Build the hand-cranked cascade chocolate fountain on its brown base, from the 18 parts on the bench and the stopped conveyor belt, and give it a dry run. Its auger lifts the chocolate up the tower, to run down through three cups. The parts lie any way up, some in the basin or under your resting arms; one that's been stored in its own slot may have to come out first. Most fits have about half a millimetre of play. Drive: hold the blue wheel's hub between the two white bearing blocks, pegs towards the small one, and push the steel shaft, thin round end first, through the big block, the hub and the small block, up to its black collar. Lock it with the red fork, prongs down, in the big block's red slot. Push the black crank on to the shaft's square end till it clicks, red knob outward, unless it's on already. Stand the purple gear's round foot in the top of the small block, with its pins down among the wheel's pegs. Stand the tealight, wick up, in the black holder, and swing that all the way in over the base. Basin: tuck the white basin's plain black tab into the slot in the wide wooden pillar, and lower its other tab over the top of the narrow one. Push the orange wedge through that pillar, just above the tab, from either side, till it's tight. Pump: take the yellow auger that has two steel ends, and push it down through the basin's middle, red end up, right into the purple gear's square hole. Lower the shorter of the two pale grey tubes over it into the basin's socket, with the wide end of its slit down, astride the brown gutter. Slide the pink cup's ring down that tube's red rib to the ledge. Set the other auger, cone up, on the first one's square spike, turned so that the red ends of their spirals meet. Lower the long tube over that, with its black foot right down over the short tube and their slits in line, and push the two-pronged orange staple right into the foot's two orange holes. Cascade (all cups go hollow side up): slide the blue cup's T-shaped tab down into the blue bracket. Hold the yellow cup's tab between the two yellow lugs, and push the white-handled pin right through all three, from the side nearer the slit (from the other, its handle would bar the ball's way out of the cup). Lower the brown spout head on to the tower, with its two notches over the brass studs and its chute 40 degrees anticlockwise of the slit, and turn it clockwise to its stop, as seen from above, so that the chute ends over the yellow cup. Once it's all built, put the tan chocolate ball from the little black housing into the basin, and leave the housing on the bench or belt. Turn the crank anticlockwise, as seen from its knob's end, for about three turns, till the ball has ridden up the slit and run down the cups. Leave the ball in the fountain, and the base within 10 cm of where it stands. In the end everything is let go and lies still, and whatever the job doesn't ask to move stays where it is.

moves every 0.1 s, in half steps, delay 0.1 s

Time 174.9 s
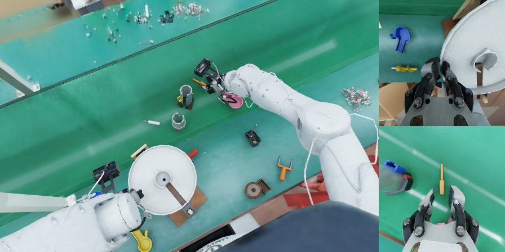C571 R521723380449577539557495582034e587633296 L458689259492597525589496545003e426563218

R496514505
R498508504498500499466
R500502500500500500466
R500500500500500500479
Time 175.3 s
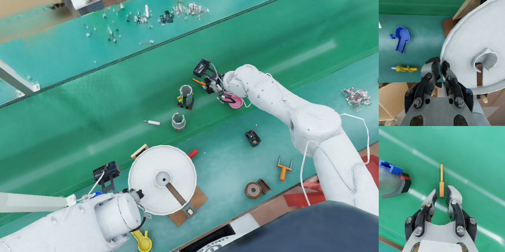C571 R520725380449577539557496582015e584635296 L458689259492597525589496545003e426563218

R500500500500500500491
R502500501500500500491
R500500500500500500492
hold
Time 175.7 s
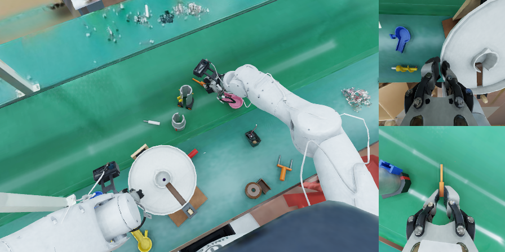C571 R520724380449577539557496582009e586633296 L458689259492597525589496545003e426563218

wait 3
R500476500
R500452500
R512426477497490503491
R526416450491478505491
R534436441490476504492
